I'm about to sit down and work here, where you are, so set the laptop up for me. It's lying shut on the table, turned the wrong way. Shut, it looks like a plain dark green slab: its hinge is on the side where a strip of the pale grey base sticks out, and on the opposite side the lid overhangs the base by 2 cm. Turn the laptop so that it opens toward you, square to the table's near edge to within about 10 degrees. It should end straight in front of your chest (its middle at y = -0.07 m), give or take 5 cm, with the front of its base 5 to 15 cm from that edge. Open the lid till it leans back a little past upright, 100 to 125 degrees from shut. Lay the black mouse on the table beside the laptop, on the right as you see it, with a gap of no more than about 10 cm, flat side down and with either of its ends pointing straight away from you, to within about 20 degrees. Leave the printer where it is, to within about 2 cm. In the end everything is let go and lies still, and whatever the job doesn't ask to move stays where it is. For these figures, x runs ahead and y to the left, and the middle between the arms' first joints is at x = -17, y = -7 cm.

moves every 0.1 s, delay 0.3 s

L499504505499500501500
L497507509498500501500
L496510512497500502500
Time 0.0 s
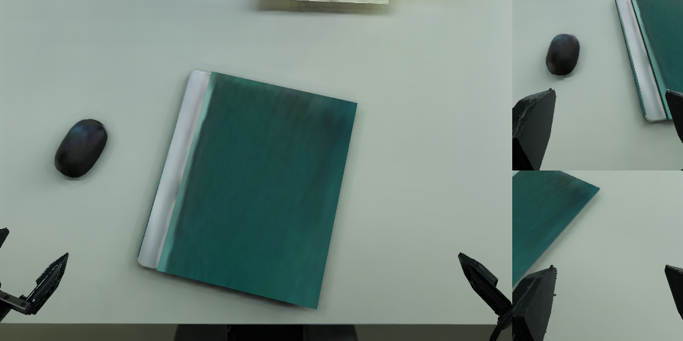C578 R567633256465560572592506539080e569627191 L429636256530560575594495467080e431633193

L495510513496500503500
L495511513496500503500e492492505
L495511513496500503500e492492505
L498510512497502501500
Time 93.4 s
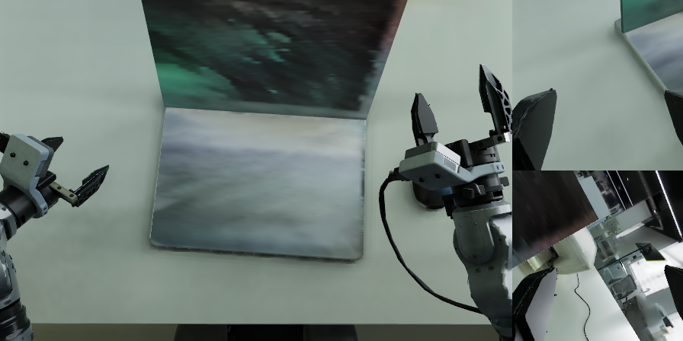C578 R552617298481495598549413504079e577622210 L433656289542557571587497451079e428636214

R510498488494498506500
R512499487494498506500
R512497487494497506500
R512497487494497506500
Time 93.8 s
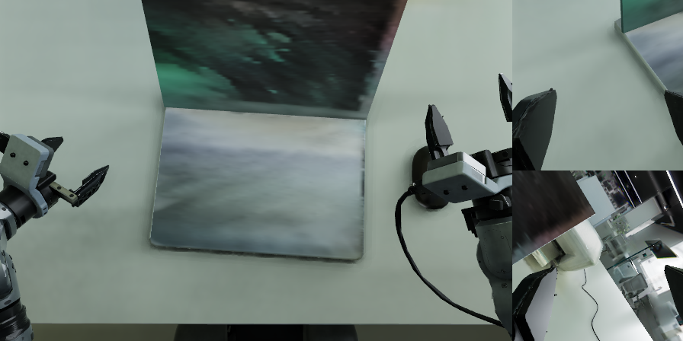C578 R555616295480499598552415510079e578620206 L433656289542557571587497451079e428636214

R513499489494499506500
R512499489494499506500
R513499488494499506500
R514500487493499507500e496500488
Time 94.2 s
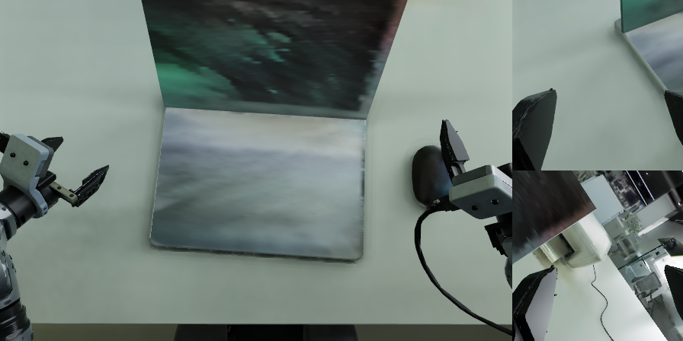C578 R558615291476503597556419517079e578618201 L433656289542557571587497451079e428636214

R514499488494499507500
R513500489494499506500
R512501490494499505500
R511501491495500505500
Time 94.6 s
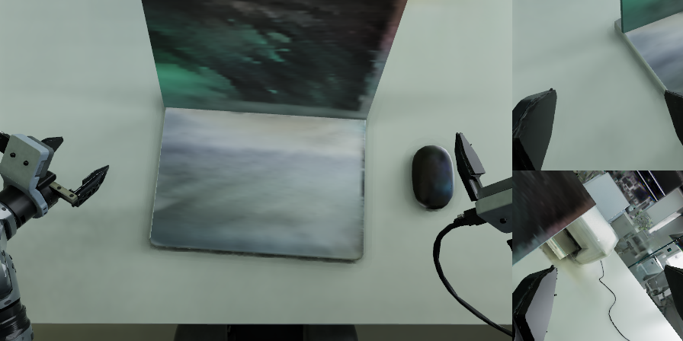C578 R561613287473507596560423523079e577617197 L433656289542557571587497451079e428636214

R510501491495500505500
R510502492495500505500
R510502492496500505500
R510502493496500505500
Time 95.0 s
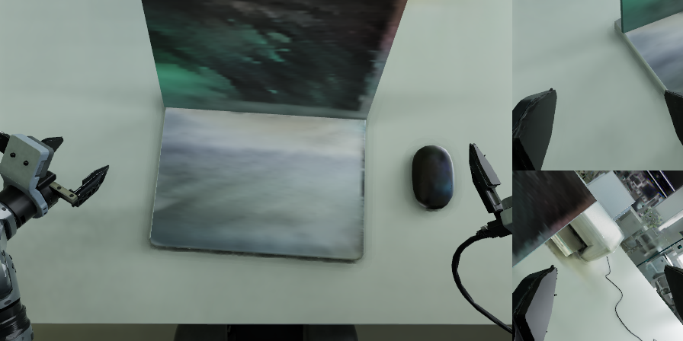C578 R564612284470511595562427528079e576617195 L433656289542557571587497451079e428636214

R509502493496500504500
R508502494496501504500
R507502494497501504500
R507502494497501504500
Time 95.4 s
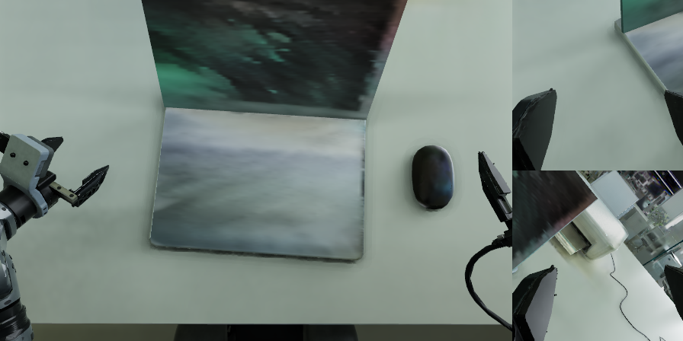C578 R566612282469513594563429531079e576616194 L433656289542557571587497451079e428636214

R508503494496501504500
R508502494496501504500
R507502495496500504500
R507502495497500504500
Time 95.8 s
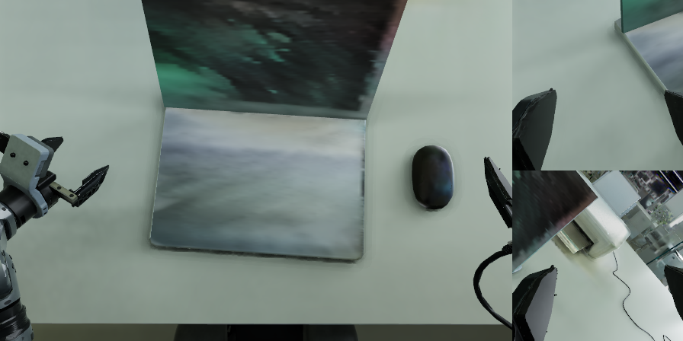C578 R567611280468514594564431533079e576616193 L433656289542557571587497451079e428636214

R507503495497501503500
R507502494497501503500
R508503494496501504500
R508502495496501504500
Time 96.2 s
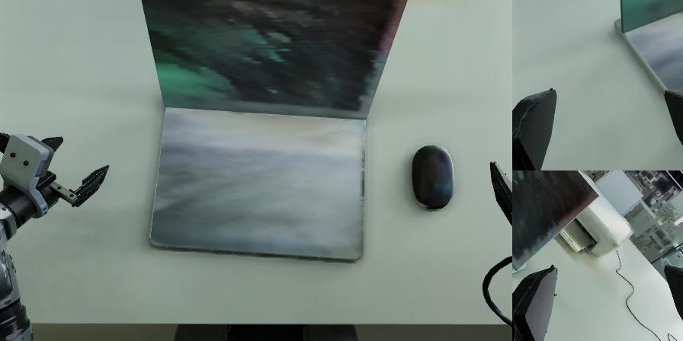C578 R568611279467515593565432535079e576615193 L433656289542557571587497451079e428636214

R507502495497501504500
R506503496498501503500
R505503497498501503500
R504503498498501503500
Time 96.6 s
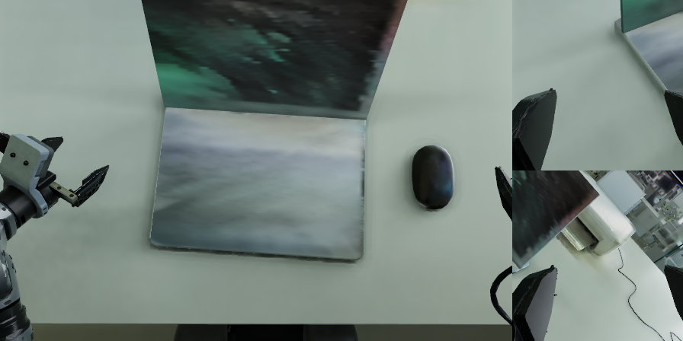C578 R569611278466517592566434536079e576615192 L433656289542557571587497451079e428636214

R504503498498501502500
R504503498498502502500
R504503498498502502500
R503502499
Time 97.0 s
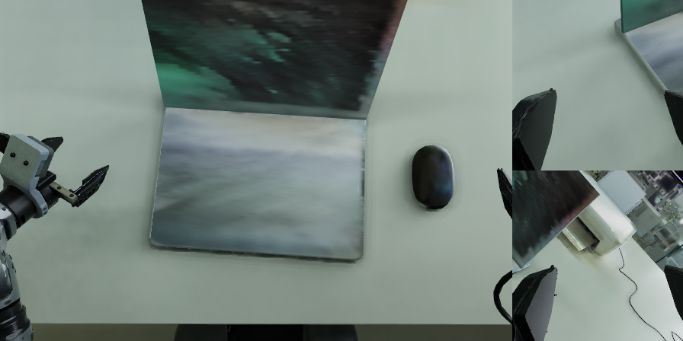C578 R569611278466517592566434537079e576615192 L433656289542557571587497451079e428636214

hold
hold
hold
hold
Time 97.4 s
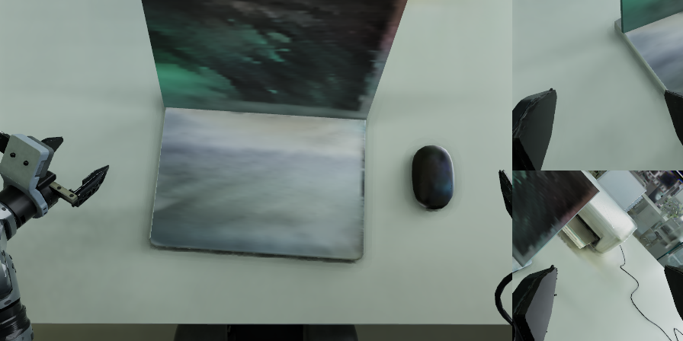C578 R570611277466518593567436537079e576614191 L433656289542557571587497451079e428636214

hold
hold
hold
hold
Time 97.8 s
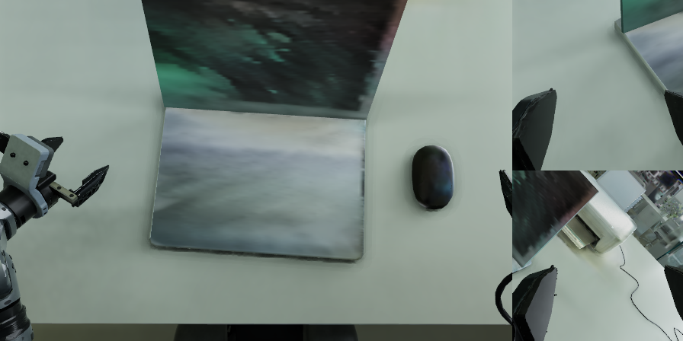C578 R570611277467517593568436536079e576614191 L433656289542557571587497451079e428636214

hold
hold
hold
hold
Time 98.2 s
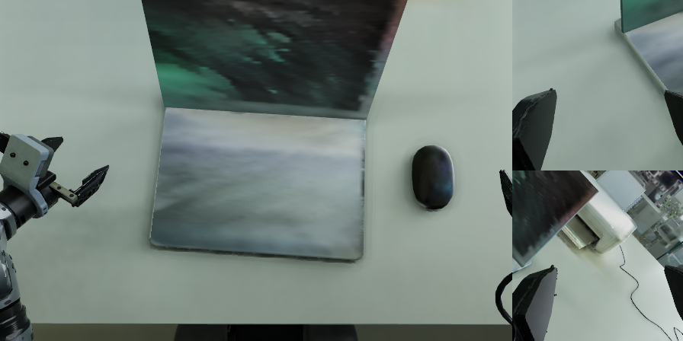C578 R570611277467517593568436536079e576614191 L433656289542557571587497451079e428636214

hold
